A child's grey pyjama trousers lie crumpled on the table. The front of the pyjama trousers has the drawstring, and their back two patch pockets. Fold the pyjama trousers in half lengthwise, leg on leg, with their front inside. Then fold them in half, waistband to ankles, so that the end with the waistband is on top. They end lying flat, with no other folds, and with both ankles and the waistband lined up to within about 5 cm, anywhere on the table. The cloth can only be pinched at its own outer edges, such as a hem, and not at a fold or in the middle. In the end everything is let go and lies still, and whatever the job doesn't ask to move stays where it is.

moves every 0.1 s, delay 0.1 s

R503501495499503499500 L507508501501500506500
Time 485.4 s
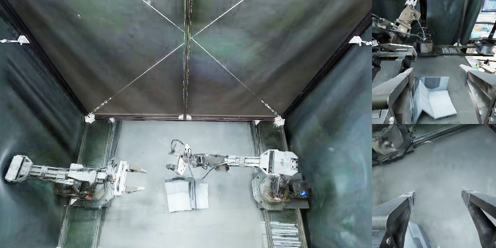C564 R476771339415550517528516595062 L460744306600500495495491401062

R506502491497504496500 L513516501501499512500
R505500490499504499500 L512510502501499509500
R507498485500505498500 L513509504500499509500
R507493485502506501500 L509503503500499505500
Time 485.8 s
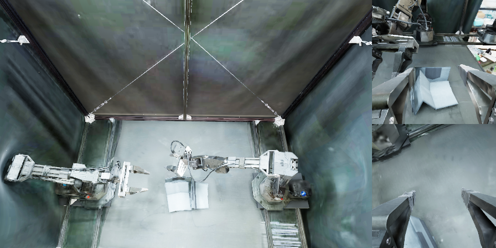C564 R477774338419555519534519592062 L463750305599512494495491400062

R511494479503509499500 L512507505501498508500
R517497472503513497500 L514511505501498511500
R521497466501516495500 L516515506501498514500
R515495475500511497500 L512508505500498509500
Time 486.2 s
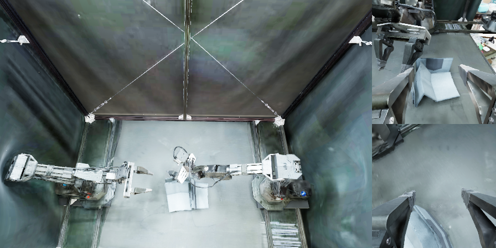C564 R482776331425558530548518586062 L466756306597525495497492400062

R516498476498513496500 L511509506501498509495
R520499477496517495500 L512511507501498511495
R515497479497512497500 L510506507501498508500
R512494474497512498494 L509508507501498509500
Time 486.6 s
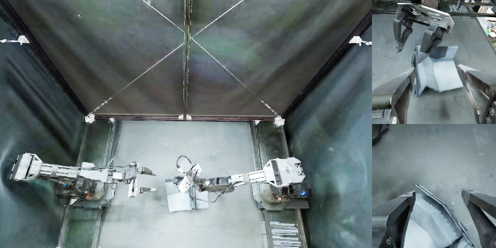C564 R490779323436565541563515576062 L470762307592539497499493400058

R514494473496516497494 L511509508501497510500
R511494479497513498500 L508507508501497508500
R512499473497512497500 L508509507501497509500
R514500472496515496500 L509511509501497510500
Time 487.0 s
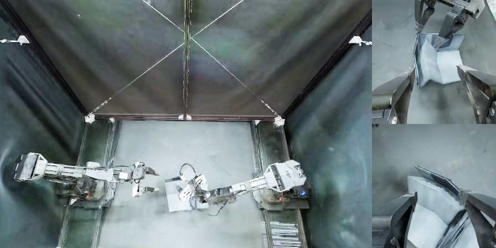C564 R495780315445569547574514566057 L471767309586550498502494400058

R511500478498512497500 L508506507501498507500
R512500474497512496500 L507507508501498508495
R515501471496516495500 L507510509501497510495
R511499479497513497500 L506507508500497508500
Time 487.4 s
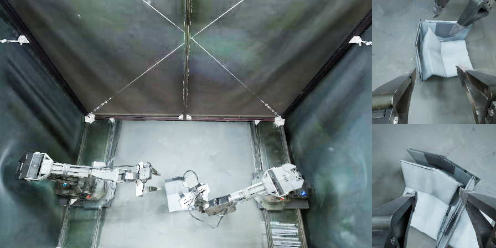C564 R502782307459575553586512550057 L473773310578563501504496400055

R512500474498512496500 L506507509500497508500
R515502471497515496500 L506510510501497510500
R512500477498512496500 L505506509501497507500
R512500475497511497494 L504505509501497507500
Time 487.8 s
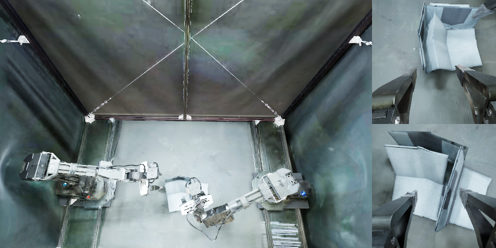C564 R508785299474578556594507534057 L474779312568573503507498400054

R511500477497512497494 L504505509501497507500
R512500477497513497500 L504506510500497507500
R506497482498508498500 L504501507500498504500
R505497486499506499500 L504500507500498503500
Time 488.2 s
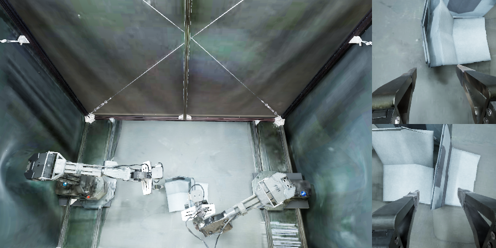C564 R513786292486581556598503520051 L474784314560580505509500400054

R504497488499506499500 L504498506500498502500
R505498487498506499500 L504498506500497502500
R504498488498505499500 L504497506500498502500
R503496489499504500500 L503497506500498501500
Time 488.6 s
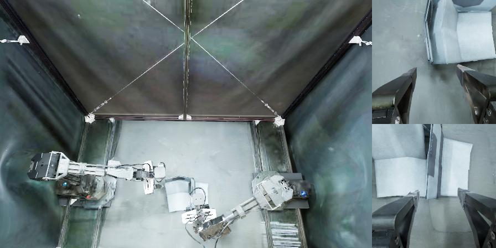C564 R516787288493583556599500512051 L474786315555583506510500401054

R502496490500504500500 L504496506500498501500
R502497491499504500500 L504496505
R502497490499504500500 L504496505500498501500
R501495493 L504495505
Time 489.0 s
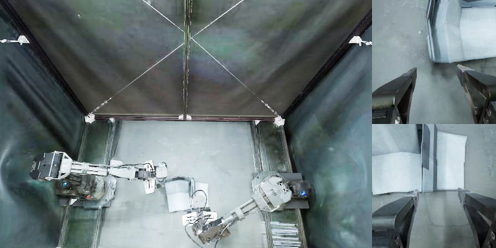C564 R518788286497584555600498507051 L474788316551586507511501401054

R499495495 L504493505
R498494496 L504492504
R498495497 L504491504500498497500
R498494498 L503492504
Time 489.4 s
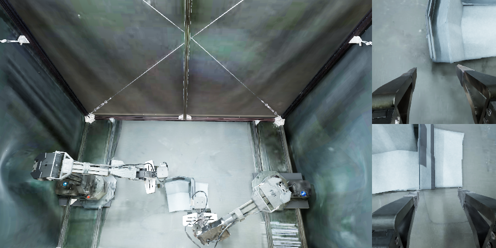C564 R519788285499584555600498505051 L474789316550586507511501401054

R497495498 L504492503
R498496498 L504492502
R498496499 L503493502
R499497499 L502495501
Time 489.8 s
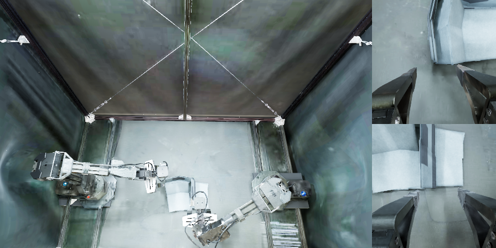C564 R518787284498584555600499505051 L474787317551586508512501401054

L501497500
hold
hold
hold
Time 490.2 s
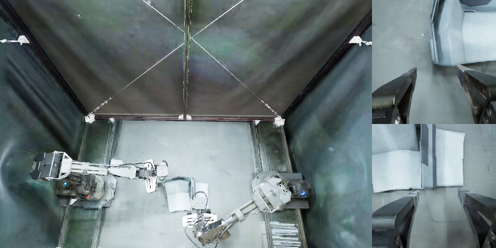C564 R518787284498584555600499506051 L475786317552585508513501401054

hold
R491490501498503500500 L505500503500498500474
R482480502497506500500 L510500507500496501474
R486493508497505499500 L511507506500497501485
R492510516499503499500 L511516506
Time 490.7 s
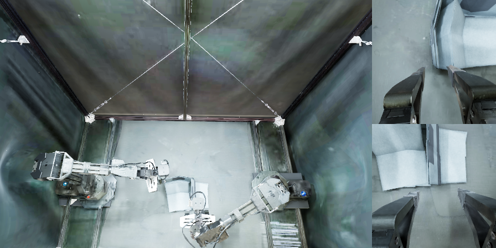C564 R515783283498585553600501502051 L477786318553585509515501401029

R497523519500501498495 L512521504
R500527519500500498495 L512522504
R503526518 L511521503
R503519515 L506514502
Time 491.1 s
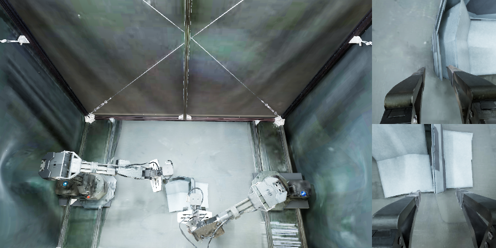C564 R513788287498586552600501501047 L481791319552585509516501401028

R503517513 L505512502
R503516512 L505511502
R503515512 L505511503
R503515512 L504509502
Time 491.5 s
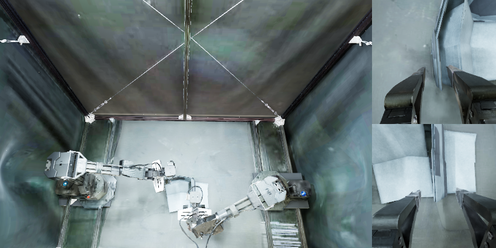C564 R513791289498586552600501502047 L483795319552585509516501401028

R503515512 L503509502
R503514512501501498500 L503509502
R504514511501501498500 L503509502
R504512510 L502508502
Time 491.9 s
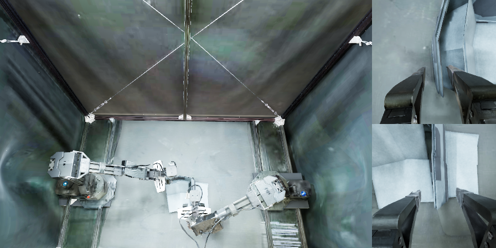C564 R512794291498586552600501502047 L485797320552585509516501401028

R504510509501502498460 L501506502500499501472
R503508508501502498460 L500505501500499501472
R504507508501501497467 L499504501500500501485
R504506507501501498487 L499503501500500501495
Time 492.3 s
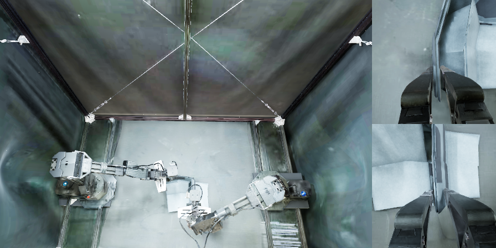C564 R513795292498585552600501501011 L485798320552585510516501401006

R503506506501501498494 L498504501500500501495
R503506506500501498494 L498504501500500501496
R503506505500501498494 L498503501
R503505504 L498503500
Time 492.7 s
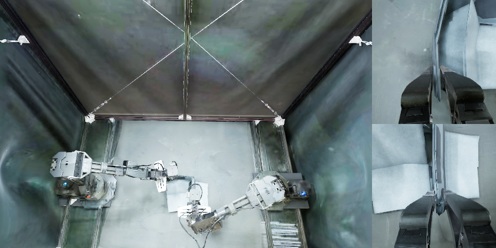C564 R513795293499585552600501501007 L486798320552585510516501401006

R503505501 L498503500
R503505500 L498502500
R503505500 L498503500
R503505500 L498502500
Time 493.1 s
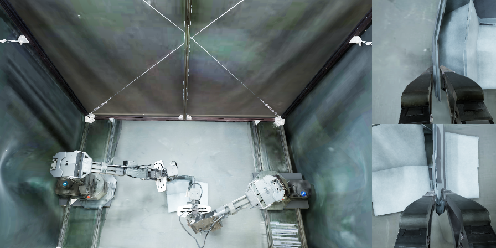C564 R513795293499585553600501500007 L486798320553585510516501401006

R503505500 L498503500
R503505500 L498502500
R503505500 L498502499
R503505500 L498502500
R503505500 L498502500
R502504500 L498502499
R510501503500492498494 L498499501
R518498507500484498494 L498495504
R521493508499479499494 L499492506
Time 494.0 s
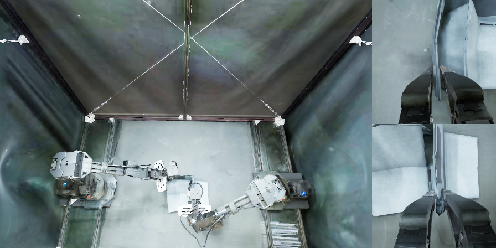C564 R514795295497585553600500505007 L485798320552585509516501401005

R523492508500477500494 L500489508
R522490509500478500494 L501487507
R520488509500477501494 L504484508
R520489510499477501494 L504485507
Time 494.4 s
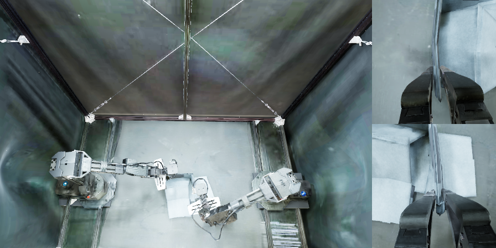C564 R522794299486585550595498530007 L484798322549586509516502401005

R519490511499477501494 L505484507500499497496
R518492513500477501494 L506484506500499497496
R518494517500477501494 L506485506501500497496
R516496519500477501494 L506486507501500497496
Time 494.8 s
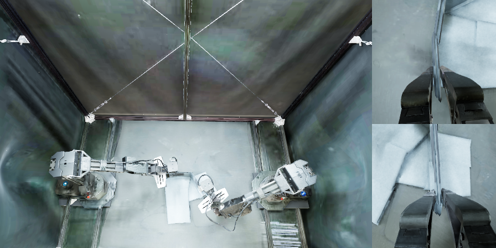C564 R528792303473586544583498555007 L484796325548587509517501401005

R515496519500478501494 L506486507501500496496
R514498520501478501494 L506486507502499496496
R514499520502478501494 L506487506503499496496
R512500521502479501494 L506488505503500496496
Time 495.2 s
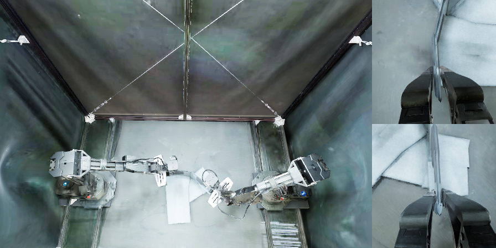C564 R533791310462586535565498576007 L484796327548587511517502402005

R512501520502479500494 L506488505503500496496
R510502520503480499494 L506489505505500496496
R507502519505481498494 L506489504507500496496
R507503517508482497494 L506491502510501496496
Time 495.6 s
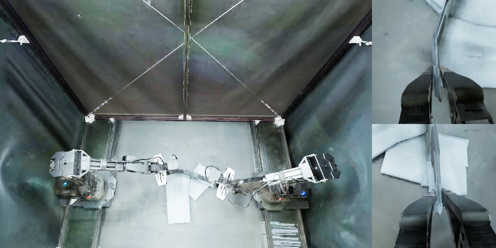C564 R537791317455585527542493590007 L484795329549586515519506402005

R506503515509482497494 L505493499512502496496
R504503513510482497494 L504495496514503497496
R503503513511483497494 L502498496514504498496
R502505510511484496494 L502500496515504499496
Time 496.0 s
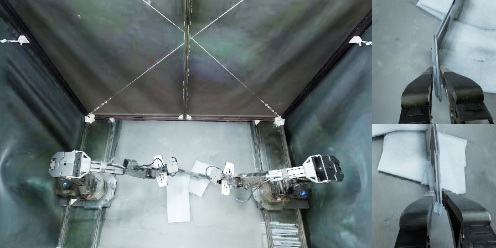C564 R539792323452584527520481596007 L485794330551582526520518404005

R502506508512484496494 L501501496516503499496
R501508504516490497494 L501503494519503499496
R500510500519495498494 L502504492522503499496
R498513492522496497494 L501506492524503499496
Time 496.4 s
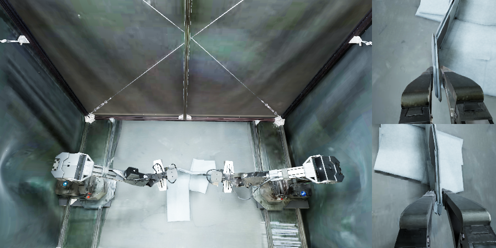C564 R540793327451580534507465593007 L485796329552575540520535409005

R499514489523495497494 L501506491524503498496
R498509492516496498494 L501503494517503499496
R499508494514497498494 L502501495515503499496
R499509495514499498494 L500501496514501498496
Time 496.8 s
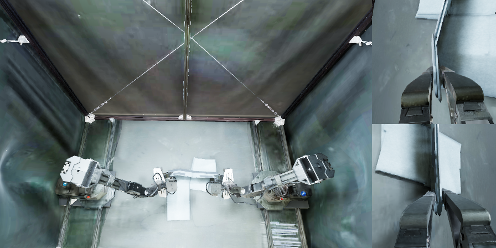C564 R540796324451571550504444583007 L485799327554564555518556419005

R500510493514499497494 L500501495514501498496
R500506493510498498494 L501499494510501498496
R498505494509499499494 L500500496510501498496
R498506493510500500494 L500501495511500498496
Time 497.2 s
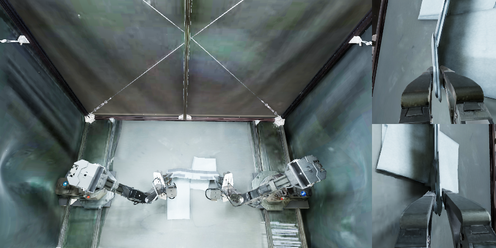C564 R540798324452564560502433574006 L485801326554555564518567428005

R497507492512500499494 L500502493512501498496
R497507492510499499494 L501501493509501498496
R497504494505499500494 L502500494505500498496
R498502496 L502497496501500497496
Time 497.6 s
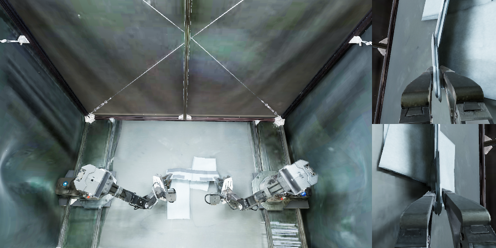C564 R540799323453557567501424565006 L485802326555546570517576437005

R499502496 L502497496
R499502496 L503496497
R499502496 L502497497
R498501497 L501497496
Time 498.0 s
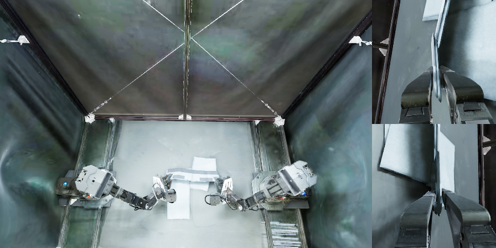C564 R540800323452556568501423564006 L485802326555545570518576438005

R498501497 L501498498
L501498499
L501498500
L501498499
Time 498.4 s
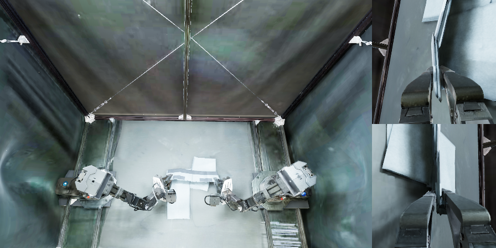C564 R540800322452556568501423564006 L485802325556545570518576437005

hold
hold
hold
hold
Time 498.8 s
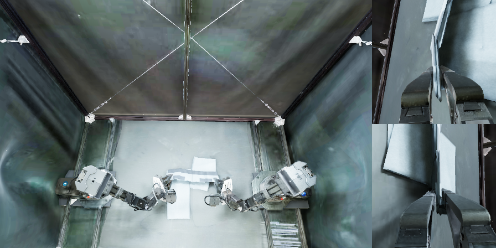C564 R540800322452556568501423564006 L485802325556545570518576437005

hold
hold
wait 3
R499499500500500500532 L500499500501500500533
R500500501501500500532 L499499501501500500533
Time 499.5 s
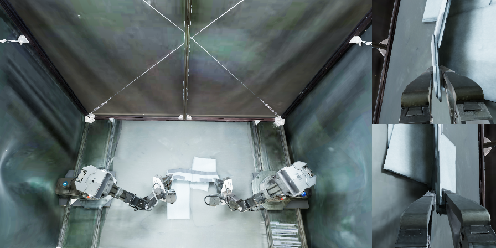C564 R540800322452556567501424565010 L486802325556545570519575437009

R500499501501500500524 L500499501501500500524
R499498501501500500505 L500500501500500500505
hold
hold
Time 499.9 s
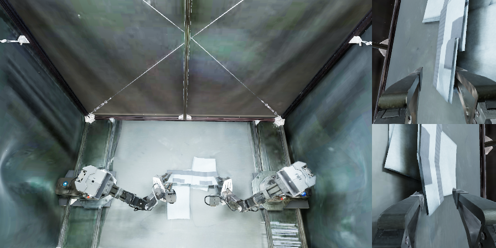C564 R540800322453556568501424565037 L486802325556545570519575437036

hold
R507491490 L491493490
R514483479 L483487479
R519476471 L476483470
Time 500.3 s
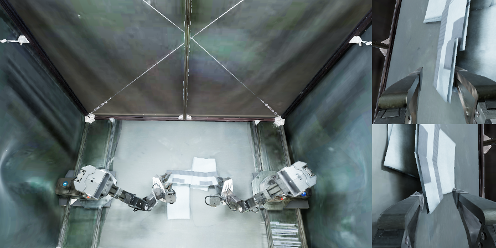C564 R542799321453556568501423564037 L485800323556544570520575437036

R515482478 L480489478
R518497496497503494500 L482500497499497506500
R521510512496507486500 L483510514498493511500
R527518518493509482500 L481515521496491513500
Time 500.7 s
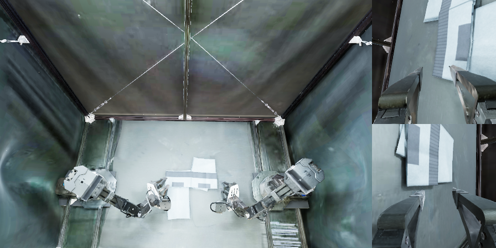C564 R546794314454557568499423564037 L480796316556545570518575437036

R529520518491510481500 L482515521494491513500
R530520513489509482500 L482515518493491513500
R530519510488509483500 L483514516492492512500
R531520506486508483500 L485513513491492511500
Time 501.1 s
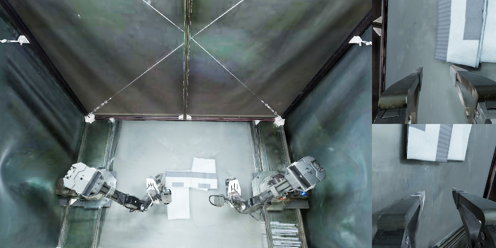C564 R557802319478573565487432572037 L473801323539558571511574434036

R531519503484507484500 L486514511490493511500
R529518498482506486500 L486513509489494511500
R527517495481506488500 L487513507488494510500
R523515491480505490500 L489511504487495508500
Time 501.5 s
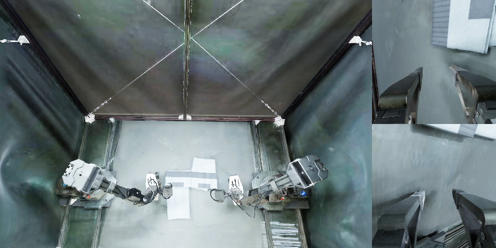C564 R565807319495585553481447583037 L468804326527568568507569428036

R519514488479505492500 L490511503486495508500
R513511486478504496500 L492510501485495506500
R511511484476505498500 L494509500485496505500
R505508481476504502500 L494509499484496504500
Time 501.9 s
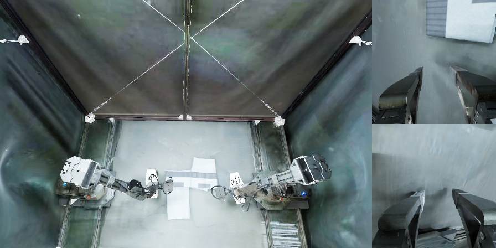C564 R570811315506596528479473594036 L464807327516581556504556417036

R500507480476504504500 L495509498483497504500
R493503483478505508500 L499507496483497502500
R487500487479506511500 L501507495483498500500
R480494494483506516500 L505504495483498498500
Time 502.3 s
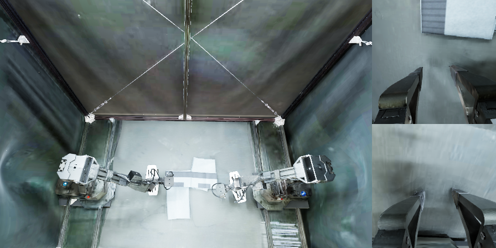C564 R569812308501600501482499598036 L463808327512591540504540409036

R477491500486506518500 L509500495483499496500
R474487507489507520500 L513496498484499493500
R473485513491508520500 L518490500486499490500
R473483521495509521500 L520487503487498489500
